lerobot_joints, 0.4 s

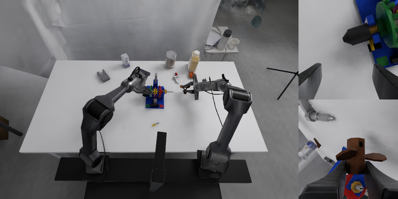R joints 2 126 -74 67 60 11, 442 -221 61, 30 75 -58, -83 -9 -55, 23. L joints -36 110 -90 13 62 -17, 376 78 122, 29 4 -96, -39 -91 -15, 63. Camera -173 38 927, 52 -2 -85, -1 -100 2
{"right_j1.pos": 1.8, "right_j2.pos": 125.7, "right_j3.pos": -73.5, "right_j4.pos": 66.7, "right_j5.pos": 60.3, "right_j6.pos": 10.5, "right_grip.pos": 22, "left_j1.pos": -36.3, "left_j2.pos": 109.5, "left_j3.pos": -90.5, "left_j4.pos": 12.7, "left_j5.pos": 62.1, "left_j6.pos": -16.8, "left_grip.pos": 60}

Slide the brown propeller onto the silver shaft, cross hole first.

{"right_j1.pos": 2.9, "right_j2.pos": 124.4, "right_j3.pos": -74.6, "right_j4.pos": 63.6, "right_j5.pos": 60.0, "right_j6.pos": 0.5, "right_grip.pos": 0, "left_j1.pos": -30.2, "left_j2.pos": 112.2, "left_j3.pos": -94.6, "left_j4.pos": 16.4, "left_j5.pos": 60.5, "left_j6.pos": -24.8, "left_grip.pos": 63}
